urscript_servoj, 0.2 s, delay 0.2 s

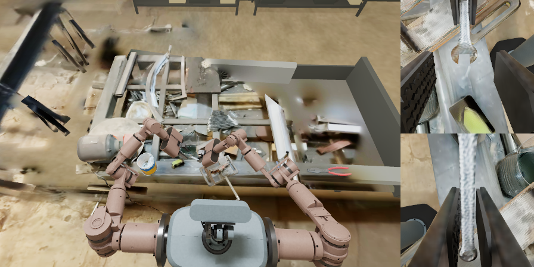R joints -36 100 47 -53 48 78 -40, 489 78 111, 8 50 -86, 99 -17 -1, 10. L joints 21 79 -35 -62 -86 87 57, 502 158 158, -10 -55 -83, -98 18 0, 44. Camera -89 38 1318, 54 3 -84, 4 -100 -1
servoj([-0.6198, 1.7513, 0.8285, -0.9293, 0.8409, 1.3642, -0.6903]) # right
rq_move(223) # right
servoj([0.3726, 1.3725, -0.6195, -1.0814, -1.4955, 1.5202, 1.0019]) # left
rq_move(120) # left

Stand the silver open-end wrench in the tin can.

servoj([-0.6139, 1.7521, 0.8309, -0.9245, 0.8417, 1.3668, -0.6932]) # right
rq_move(255) # right
servoj([0.3872, 1.3918, -0.6103, -1.0771, -1.4835, 1.4970, 0.9895]) # left
rq_move(119) # left
